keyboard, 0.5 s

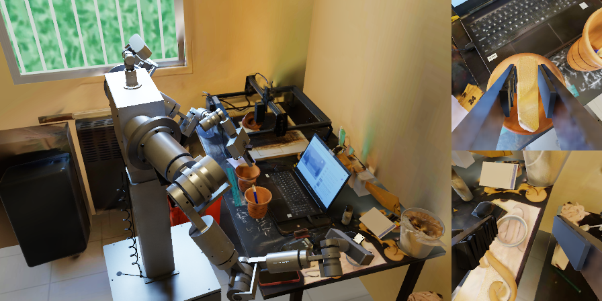R 539 1212 1084, 63 62 47, 60 0 -80, 60. L 126 1184 1622, 51 85 -16, -30 0 -95, 22. Camera 1356, 0 56 83, 100 0 0

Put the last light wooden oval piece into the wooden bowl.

L> f51 w1 k5 l15 x3
